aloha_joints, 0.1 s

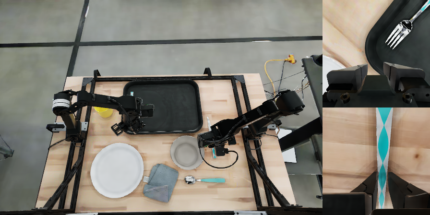R joints 15 87 40 -44 0 -79, -51 -252 16, 0 0 -100, -7 100 0, 10. L joints 8 105 70 -67 1 57, 37 183 63, -4 17 -98, 65 -75 -15, 26. Camera -321 7 1024, 44 1 -90, -1 -100 -1
[0.143, 1.831, 1.226, -1.163, 0.011, 1.000, 0.32, 0.266, 1.517, 0.695, -0.769, -0.001, -1.386, 0.12]

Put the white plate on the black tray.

[0.171, 1.874, 1.261, -1.217, 0.210, 0.846, 0.33, 0.266, 1.517, 0.695, -0.769, -0.001, -1.387, 0.00]
